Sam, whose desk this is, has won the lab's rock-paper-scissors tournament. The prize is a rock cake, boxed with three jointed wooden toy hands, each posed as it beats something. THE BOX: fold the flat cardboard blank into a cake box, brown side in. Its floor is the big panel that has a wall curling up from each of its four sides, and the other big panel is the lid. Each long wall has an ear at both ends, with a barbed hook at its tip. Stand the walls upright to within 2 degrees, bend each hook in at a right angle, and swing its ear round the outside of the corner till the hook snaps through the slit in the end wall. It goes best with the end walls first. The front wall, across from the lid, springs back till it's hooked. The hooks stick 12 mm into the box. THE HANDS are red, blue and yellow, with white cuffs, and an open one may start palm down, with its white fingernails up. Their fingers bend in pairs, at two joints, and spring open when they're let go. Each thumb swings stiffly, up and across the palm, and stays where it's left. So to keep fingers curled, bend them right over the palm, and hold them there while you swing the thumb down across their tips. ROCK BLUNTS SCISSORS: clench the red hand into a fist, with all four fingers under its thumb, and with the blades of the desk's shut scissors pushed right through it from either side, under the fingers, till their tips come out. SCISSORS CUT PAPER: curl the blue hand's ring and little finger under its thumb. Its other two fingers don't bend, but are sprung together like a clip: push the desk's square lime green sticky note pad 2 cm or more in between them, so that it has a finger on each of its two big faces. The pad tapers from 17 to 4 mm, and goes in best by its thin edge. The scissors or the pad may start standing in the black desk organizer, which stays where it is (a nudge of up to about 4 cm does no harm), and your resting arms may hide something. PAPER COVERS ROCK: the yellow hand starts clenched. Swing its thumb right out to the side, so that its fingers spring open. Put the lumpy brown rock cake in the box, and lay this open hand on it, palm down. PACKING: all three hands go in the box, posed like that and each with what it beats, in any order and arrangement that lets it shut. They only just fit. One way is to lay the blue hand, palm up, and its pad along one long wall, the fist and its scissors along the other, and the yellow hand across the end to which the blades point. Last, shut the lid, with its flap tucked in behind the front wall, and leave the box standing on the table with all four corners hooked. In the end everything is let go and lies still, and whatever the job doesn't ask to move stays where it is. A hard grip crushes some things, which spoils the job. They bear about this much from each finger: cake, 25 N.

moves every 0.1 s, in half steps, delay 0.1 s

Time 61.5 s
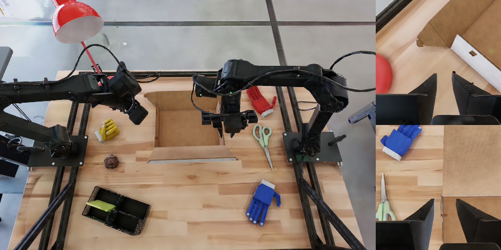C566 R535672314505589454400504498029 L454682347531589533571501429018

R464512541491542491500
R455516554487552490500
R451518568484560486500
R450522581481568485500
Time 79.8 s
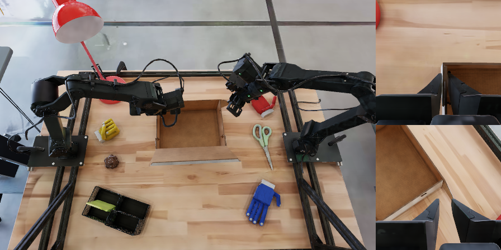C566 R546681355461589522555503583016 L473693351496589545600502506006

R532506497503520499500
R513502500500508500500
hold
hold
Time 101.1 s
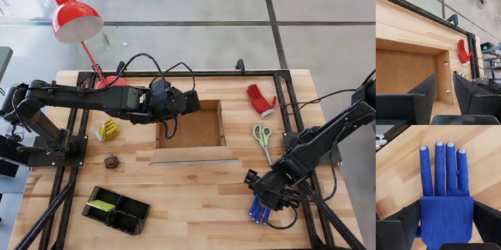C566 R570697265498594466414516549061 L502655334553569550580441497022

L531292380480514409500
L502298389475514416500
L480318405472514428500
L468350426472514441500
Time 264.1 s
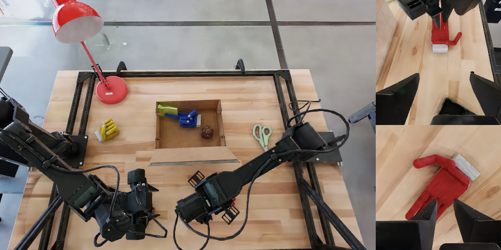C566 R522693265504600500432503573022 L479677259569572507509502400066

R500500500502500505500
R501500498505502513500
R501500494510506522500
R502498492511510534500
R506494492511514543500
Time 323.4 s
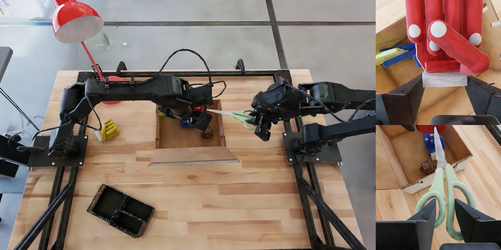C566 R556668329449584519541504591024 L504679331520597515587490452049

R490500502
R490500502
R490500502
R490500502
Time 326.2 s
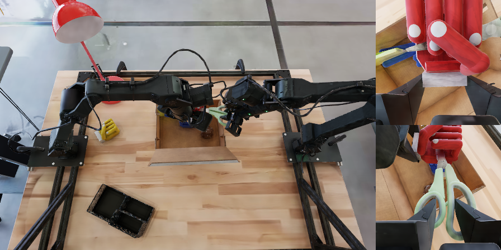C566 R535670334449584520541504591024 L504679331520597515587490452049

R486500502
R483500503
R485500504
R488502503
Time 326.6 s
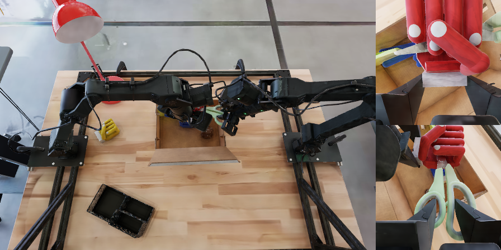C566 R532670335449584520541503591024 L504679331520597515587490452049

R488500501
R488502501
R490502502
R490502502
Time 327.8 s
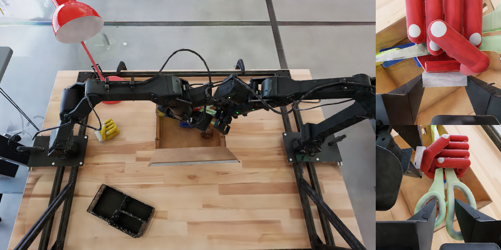C566 R526671336449584520541503591024 L504679331520597515587490452049

R493500501
R496500500
hold
hold
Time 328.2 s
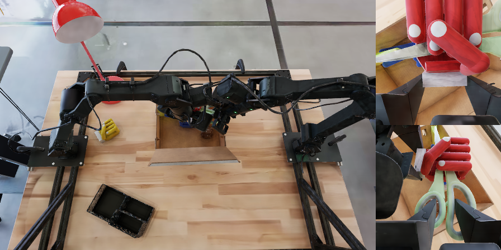C566 R525671336449584520541503591024 L504679331520597515587490452049

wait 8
R500500500499500502514
R502500501499500502505
R502500501
hold
hold
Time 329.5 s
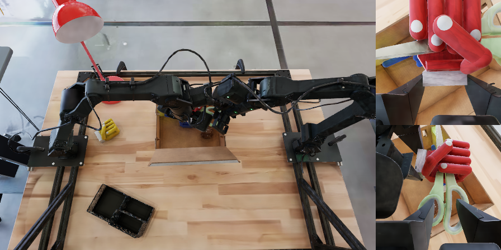C566 R525671336449584519541504591029 L504679331520597515587490452049

hold
hold
hold
hold
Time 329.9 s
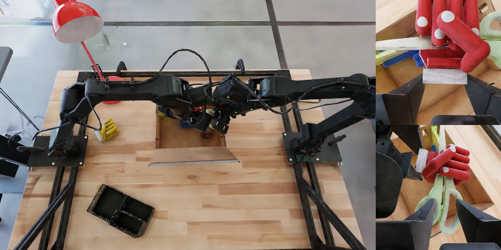C566 R525671336449584519541504591029 L504679331520597515587490452049

R498494499
R500490500
R500486500
R500486500
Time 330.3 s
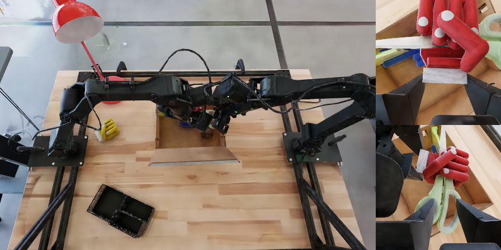C566 R525670336449584519541504591029 L504679331520597515587490452049

R508482497
R516478494
R511484496
R508490497
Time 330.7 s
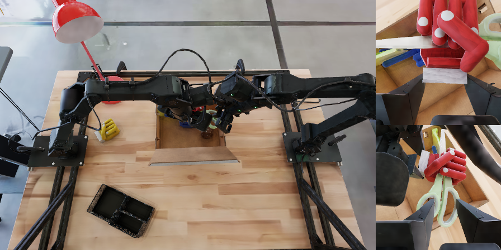C566 R527667335449584519541504591029 L504679331520597515587490452049

R511494496
R512494497
R511496496
R511496496
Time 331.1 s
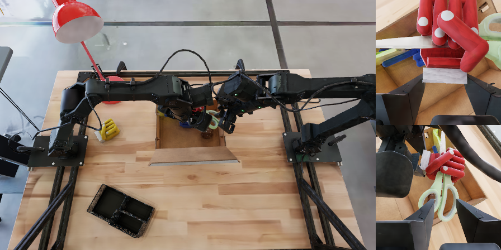C566 R529666335448584519540504591029 L504680331519597515587490452049

R508496497
R510496498
R510496498
R508496497
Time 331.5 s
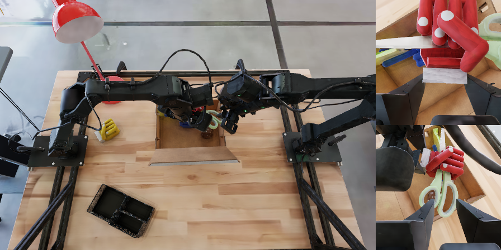C566 R530665334448584519540504591029 L504679331519597515587490452049

R508498497
R508496497
R508496497
R508496497
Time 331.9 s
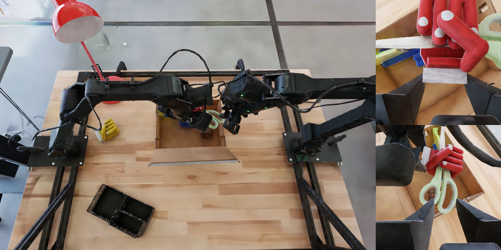C566 R532664333448584519540504591029 L504679331520597515587490452049

R510498498
R510496498
R504498500
hold
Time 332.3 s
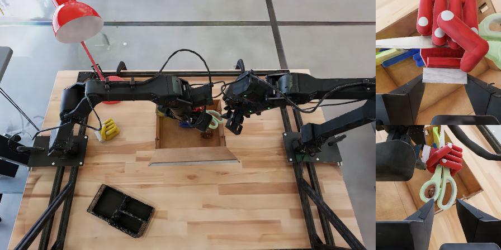C566 R534663333448584519540504591029 L504679331520597515587490452049

hold
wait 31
R502498501499504502500
R504496506495512506500
R508490512490522513500
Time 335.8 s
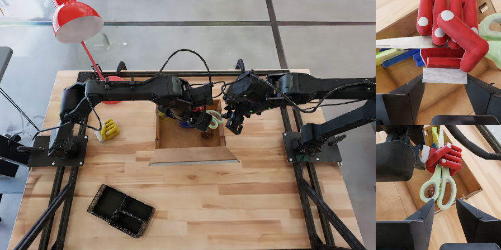C566 R534663333448583519542505591029 L504679331520597515587490452049

R514484517484532521500
R518480519479540528500
R520480524474546532500
R520478524472548538500
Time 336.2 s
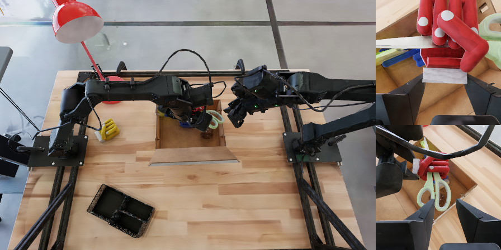C566 R536660336442579523557519580029 L504679331520597515587490452049

R523476526468548540500
R524476524468546540500
R525478522468544540500
R524480520469540539500
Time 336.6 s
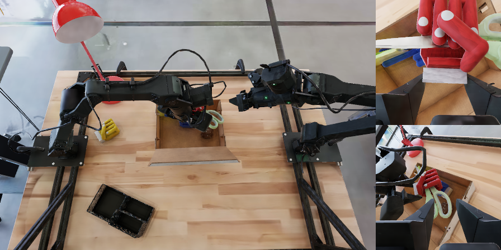C566 R541656341432567529571550550029 L504679331520597515587490452049

R522482519473536536500
R518484515478528529500
R513488510483520523500
R510492507490512513500
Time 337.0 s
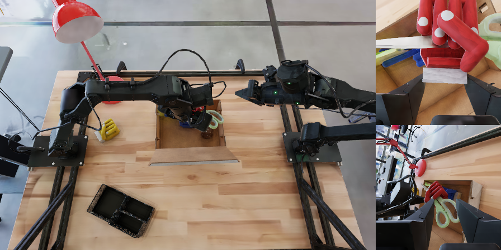C566 R545653345425555537564575519029 L504679331520597515587490452049

R504496502495504506500
hold
hold
hold
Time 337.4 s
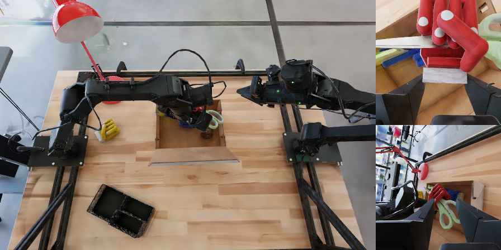C566 R546652345424553537561578514029 L504679331520597515587490452049

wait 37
L498502499500506500490
L495500502501510498490
L495498502501514498490
L495498502500514496490
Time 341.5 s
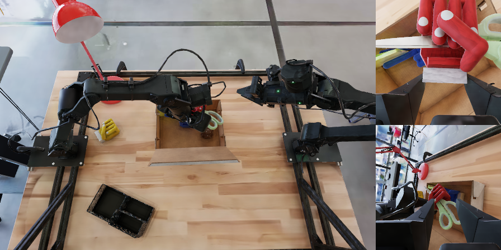C566 R546652345424553537561578514029 L503679331521597514585490448049

L493498501500514496490
L495498502499514497490
L494498504499516497490
L492498503499518497490
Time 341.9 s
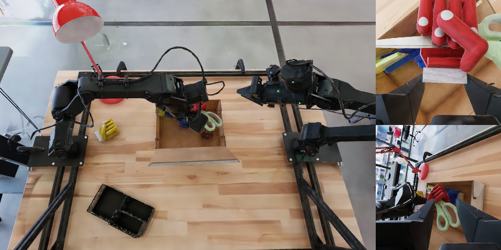C566 R546652345424553537561578514029 L502679332524596511579488439049

L492498503500520496490
L492498503500520496490
L492498503499522497490
L491498505499524497490
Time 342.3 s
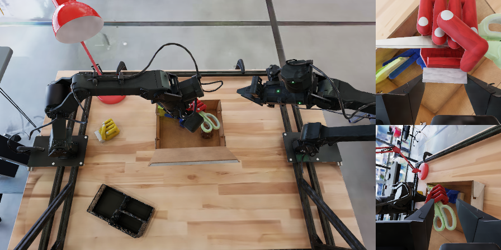C566 R546652345424553537561578514029 L500679333528596507569485429049

L493496506500526496490
L491498505497526497490
L491498505497528497490
L492498507497530497490
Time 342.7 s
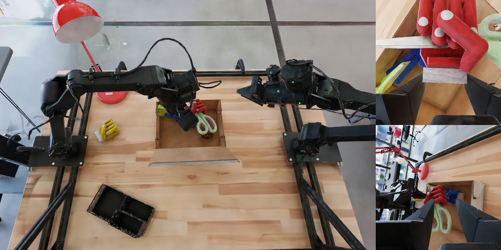C566 R546652345424553537561578514029 L498678334530595501555483418049

L490498507499532497490
L492498507499532497490
L494498508499536497490
L494498508499536497490
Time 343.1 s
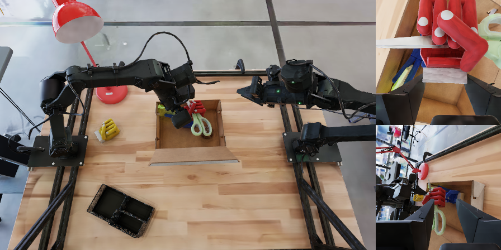C566 R546652345424553537561578514029 L496678335531595492536481409049

L494500508498536499490
L496500509498536499490
L498500510497538497490
L498502510497538497490
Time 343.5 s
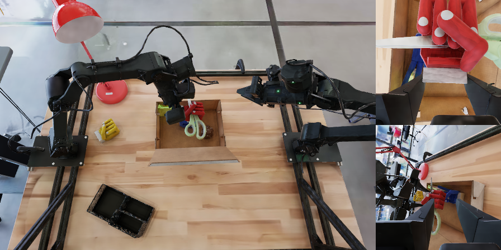C566 R546652345424553537561578514029 L495678338529594483511479403049

L498502510498538499490
L498504510498536499490
L498502508498536499490
L501504507498534499490
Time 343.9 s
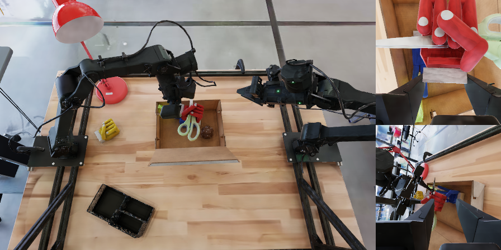C566 R546652345424553537561578514029 L494679340525594475489477403049

L499504506500532500490
L499506506502530501490
L500504504503530499490
L501506503503528499490
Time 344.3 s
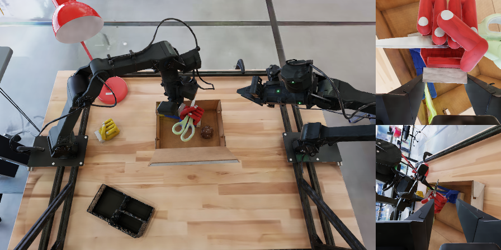C566 R546652345424553537561578514029 L494680342519594470467477408049

L500506500504526500490
L500506500504524500490
L501506498504524500490
L503506499505522498490
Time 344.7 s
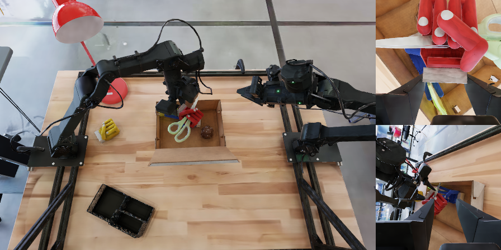C566 R546652345424553537561578514029 L494681342513594469449480417049

L503506499505520498490
L503506499504518500490
L501506498503516499490
L502504496503516499490
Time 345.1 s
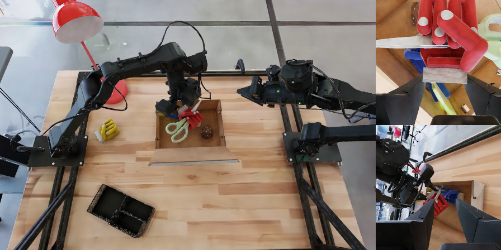C566 R546652345424553537561578514029 L495682342510595471438483424049

L502504496503514499490
L503506499503512499490
L502506496503510499490
L502504496503510499490
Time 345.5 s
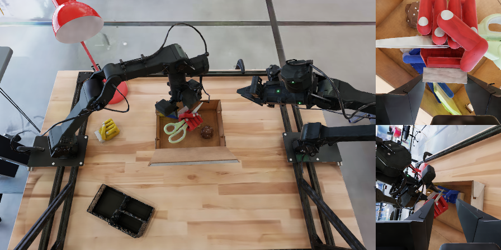C566 R546652345424553537561578514029 L496683342508596472431485429049

L501504498503510499490
L501504498503510499490
L501506498503508497490
L502506496503508497490
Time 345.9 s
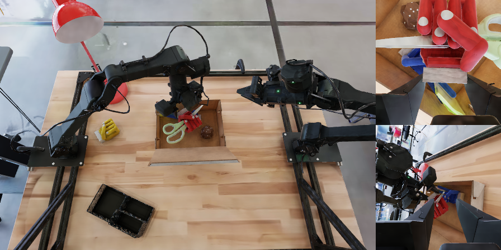C566 R546652345424553537561578514029 L495684342507596473426487434049

L501504498
hold
hold
hold
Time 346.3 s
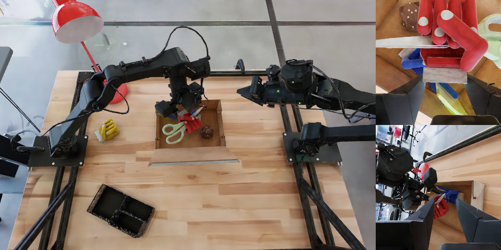C566 R546652345424553537561578514029 L496685342507596475424489436049

L501500498502502501490
L502500496502504501490
L502500496504508500490
L502504495506512501490
L504506491507516499490
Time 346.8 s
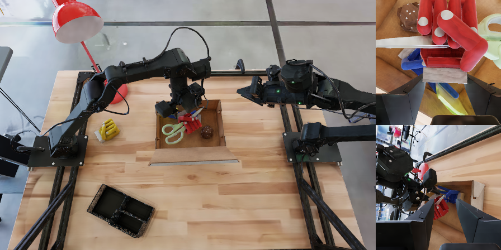C566 R546652345424553537561578514029 L496685341506597476422490438049

L505506489508518497490
L506508487510520498490
L509506489512520499490
L510508487510522498490
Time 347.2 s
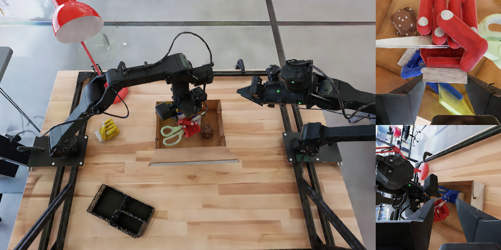C566 R546652345424553537561578514029 L497686339504598481414494449049

L511510485510522498490
L511514485509522500490
L513514486507522499490
L512518488503522497490
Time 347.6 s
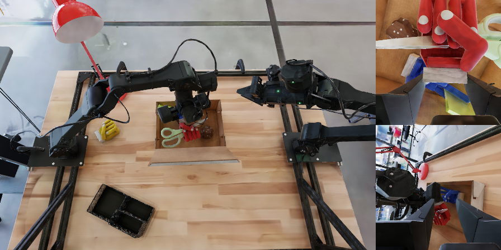C566 R546652345424553537561578514029 L499687337503599486408498461049

L512518488503524497490
L512520488503522499490
L511520490503520499490
L509522491499518497490
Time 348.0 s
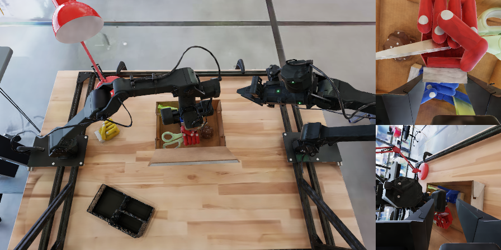C566 R546652345424553537561578514029 L502691334503599488403500477049

L506524492498518499490
L504526491496518500490
L503526493494516499490
L503528493492514498490
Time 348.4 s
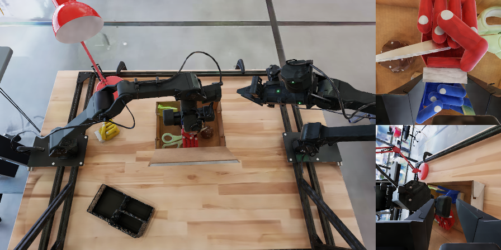C566 R546652345424553537561578514029 L503696333502599486401500489049

L503528493492514498490
L504524495496512500490
L503516497500510500490
L503514497504508502490
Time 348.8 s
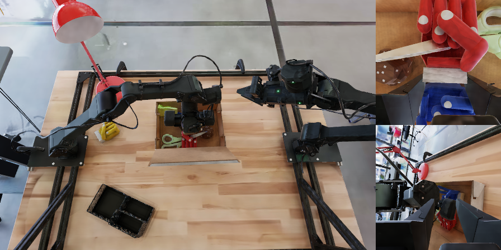C566 R546652345424553537561578514029 L504700332502598481400501498049

L501518498504508502490
L503518499504510502490
L501520498504508502490
L502514496
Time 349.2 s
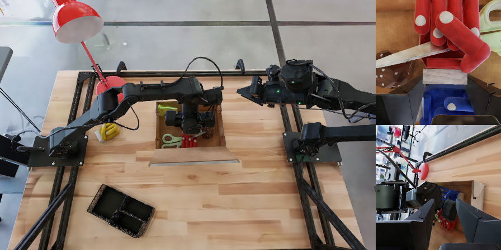C566 R546652345424553537561578514029 L504702332501599483400502503048

L500514496501504503490
L500516496501506503490
L500518496501506503490
L500516496501506503490
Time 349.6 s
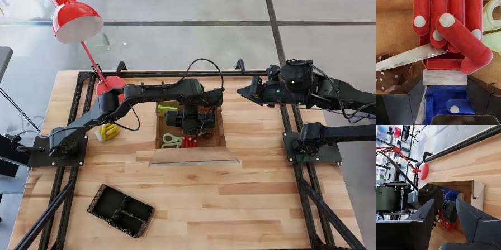C566 R546652345424553537561578514029 L505703332501599485400502506048

L499518497503506503490
L497516497
L497514497
L496514498
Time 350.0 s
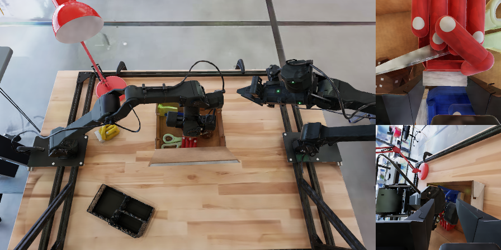C566 R546652345424553537561578514029 L505704332500599485400502509048

L496510498
L496510498
L496510498
L496510498
L498508499
L498508499
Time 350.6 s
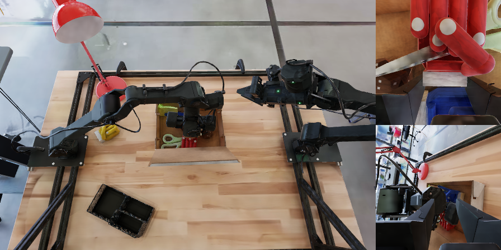C566 R546652345424553537561578514029 L505704331500599485400501509048

L498508499
L498506499
L496506498
L498504499
L497504501
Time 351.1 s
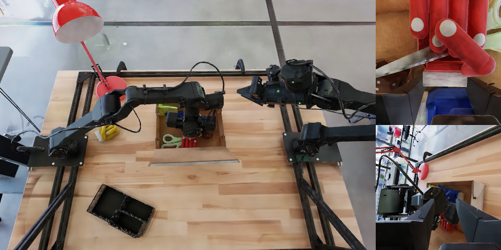C566 R546652345424553537561578514029 L505705331500599485400501509048

hold
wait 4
L500502500500500500514
L500502500500500500510
L498502499500500500508
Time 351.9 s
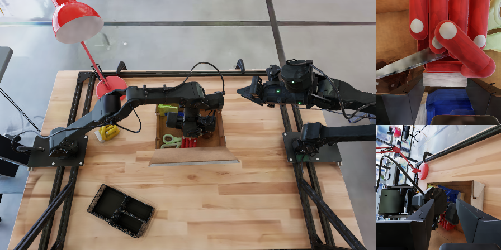C566 R546652345424553537561578514029 L505706331499599485400500509053

L501496503
L502496501
L502496501
L502492501
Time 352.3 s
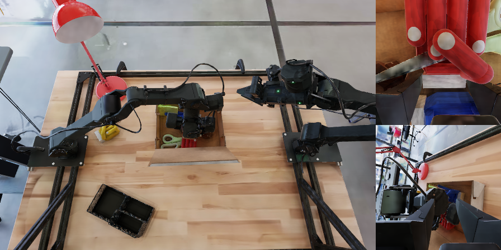C566 R546652345424553537561578514029 L505706331499599485400500509057

L502490501500500496500
L500482500499500493500
L501478498500500491500
L502474495496502489509
